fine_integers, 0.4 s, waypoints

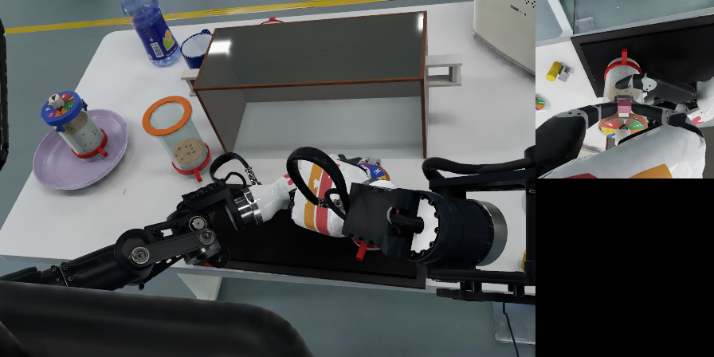R 325 -94 148, 41 -8 -91, 18 98 0, 14, tips -8 113 203, -9 152 205, -16 119 145, -37 124 145, -55 128 144. L 386 -105 87, -35 -91 -22, 93 -36 0, 65, tips -16 103 185, -14 193 188, 1 134 131, 21 141 129, 39 150 128. Camera -16 -215 715, 54 32 -77, 21 -95 -25
32483,-9400,14809,2404,27004,-549,1368,-780,11336,20276,-872,15151,20529,-1610,11910,14474,-3658,12364,14501,-5501,12828,14433,38580,-10469,8705,16599,11381,-13295,6494,-1649,10273,18537,-1353,19298,18813,117,13413,13106,2066,14087,12924,3856,14994,12833

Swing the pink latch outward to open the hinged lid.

30739,-8684,14066,2026,26070,-522,0,-780,11334,20276,-872,15152,20530,-1609,11912,14468,-3658,12364,14501,-5501,12828,14433,39009,-10149,8319,16695,11601,-13127,1916,-1646,10268,18537,-1347,19267,18812,117,13413,13106,2066,14087,12923,3855,14993,12829
